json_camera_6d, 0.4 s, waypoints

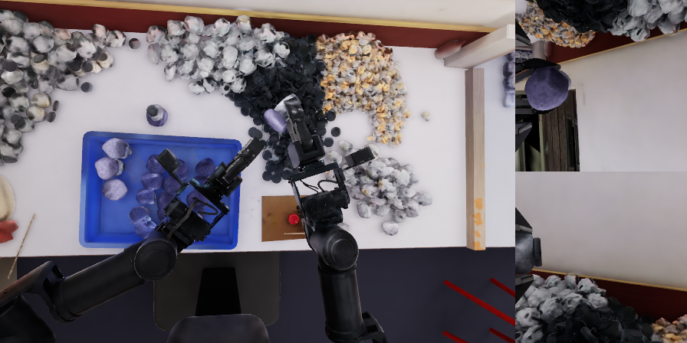R 67 -133 636, -32 -94 11, -5 13 99, 40. L -2 -57 628, 67 -74 6, 14 5 -99, 73. Camera 854, 12 2 -99
{"right": {"position": [0.067, -0.133, 0.636], "rotation": [0.946, -0.312, 0.094, -0.054, 0.133, 0.990], "gripper": 0.040}, "left": {"position": [-0.002, -0.057, 0.628], "rotation": [-0.726, -0.673, -0.141, 0.143, 0.052, -0.988], "gripper": 0.073}}

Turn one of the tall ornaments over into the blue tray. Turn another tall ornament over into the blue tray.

{"right": {"position": [0.068, -0.133, 0.636], "rotation": [0.946, -0.311, 0.092, -0.053, 0.131, 0.990], "gripper": 0.029}, "left": {"position": [0.032, -0.105, 0.624], "rotation": [-0.693, -0.668, -0.270, 0.264, 0.114, -0.958], "gripper": 0.073}}
